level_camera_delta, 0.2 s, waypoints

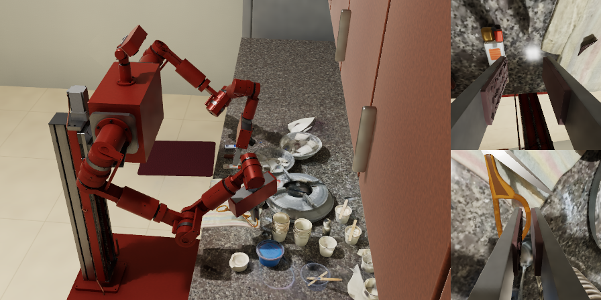R 101 1199 1351, 10 96 25, 82 -22 52, 7. L 40 1198 1679, -24 96 -13, -5 -14 -99, 30. Camera 1254, 0 56 83, 100 0 0

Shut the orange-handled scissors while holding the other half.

R495493526512511502493 L500500500500500500499
